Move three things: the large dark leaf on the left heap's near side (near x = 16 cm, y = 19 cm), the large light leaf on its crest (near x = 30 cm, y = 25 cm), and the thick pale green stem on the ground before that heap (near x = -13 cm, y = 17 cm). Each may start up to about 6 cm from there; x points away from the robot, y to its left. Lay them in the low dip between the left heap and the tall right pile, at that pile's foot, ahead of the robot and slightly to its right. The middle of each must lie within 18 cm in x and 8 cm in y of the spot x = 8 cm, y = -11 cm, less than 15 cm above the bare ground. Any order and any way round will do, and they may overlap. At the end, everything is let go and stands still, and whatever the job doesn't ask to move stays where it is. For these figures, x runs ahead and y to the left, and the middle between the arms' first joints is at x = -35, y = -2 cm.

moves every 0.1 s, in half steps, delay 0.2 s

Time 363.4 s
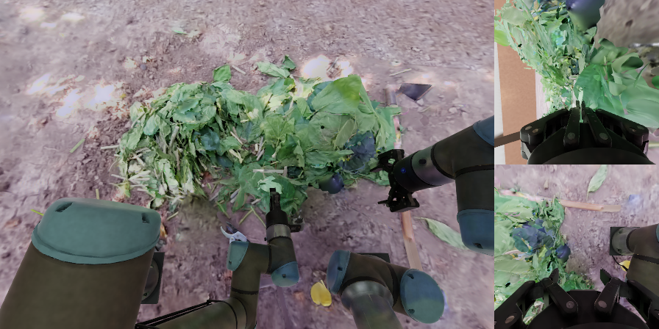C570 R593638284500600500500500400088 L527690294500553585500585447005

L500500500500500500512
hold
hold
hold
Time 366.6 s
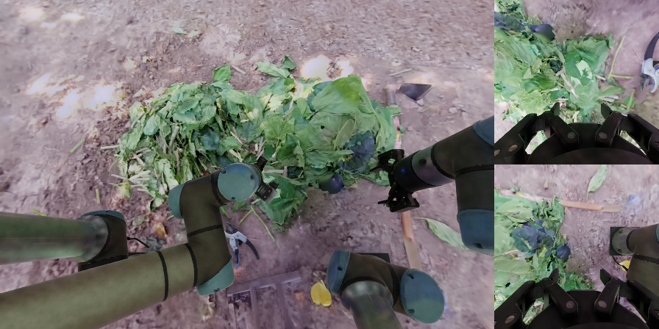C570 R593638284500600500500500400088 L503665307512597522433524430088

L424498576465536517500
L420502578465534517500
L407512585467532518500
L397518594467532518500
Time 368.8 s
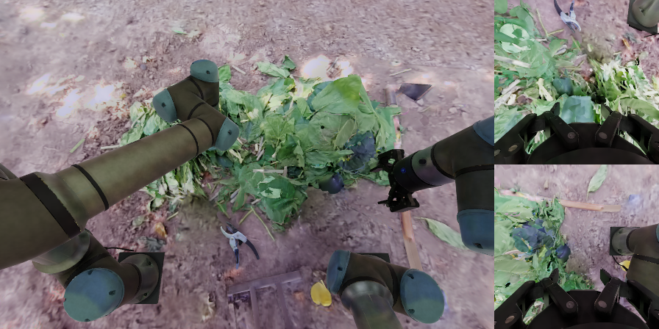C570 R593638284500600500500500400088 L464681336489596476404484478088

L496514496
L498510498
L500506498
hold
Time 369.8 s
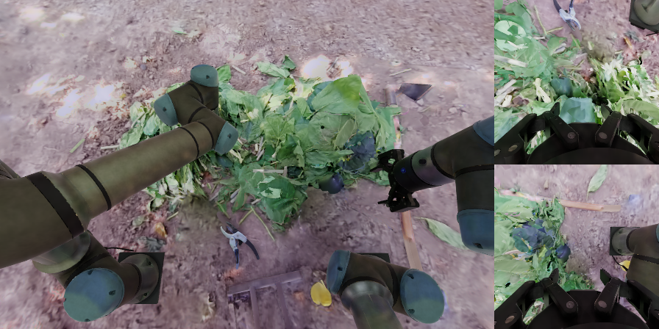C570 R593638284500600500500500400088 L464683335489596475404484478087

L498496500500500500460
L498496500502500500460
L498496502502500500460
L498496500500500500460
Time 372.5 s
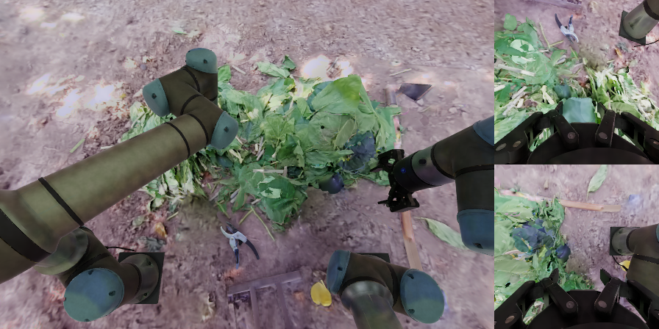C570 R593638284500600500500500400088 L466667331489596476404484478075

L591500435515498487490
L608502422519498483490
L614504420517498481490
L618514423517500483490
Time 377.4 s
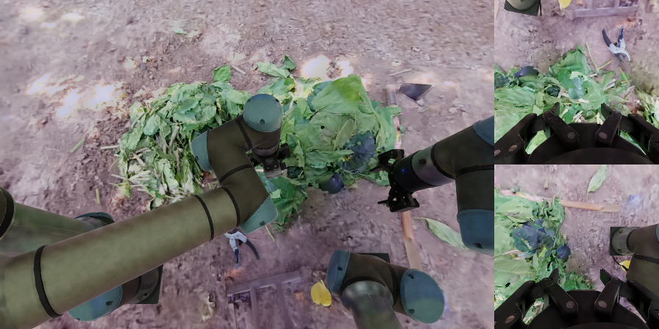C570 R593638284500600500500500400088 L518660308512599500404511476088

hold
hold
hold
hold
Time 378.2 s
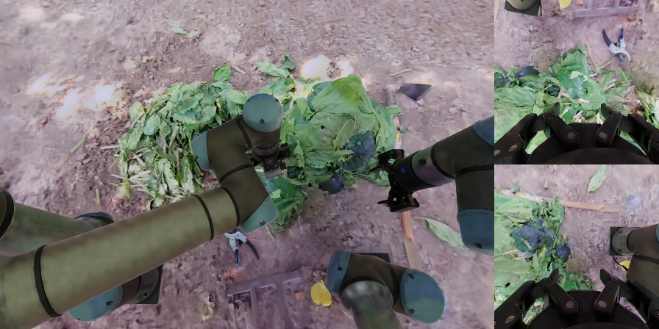C570 R593638284500600500500500400088 L518660308512599500404512476088

hold
hold
hold
hold
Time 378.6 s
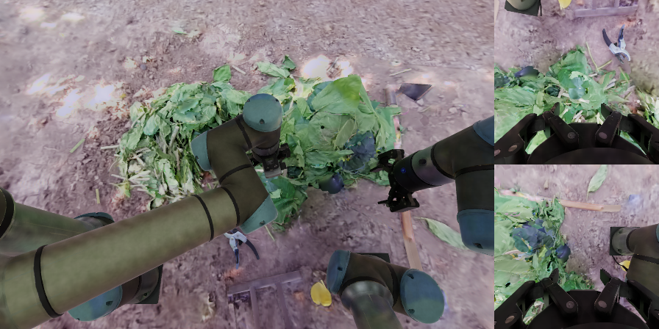C570 R593638284500600500500500400088 L518660308512599500404512476088

done
